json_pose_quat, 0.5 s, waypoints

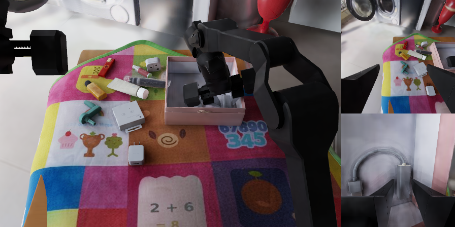R 456 -178 26, 12 -36 -93, -6 -93 36, 31. L 356 219 279, 75 -4 -66, -5 -100 0, 86. Camera -18 -5 572, 63 -3 -78, -5 -100 0
{"right": {"position": [0.456, -0.178, 0.026], "rotation": [0.183, 0.981, -0.020, 0.064], "gripper": 0.031}, "left": {"position": [0.356, 0.219, 0.279], "rotation": [0.012, 0.911, -0.021, 0.413], "gripper": 0.086}}

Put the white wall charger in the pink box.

{"right": {"position": [0.456, -0.179, 0.077]}}
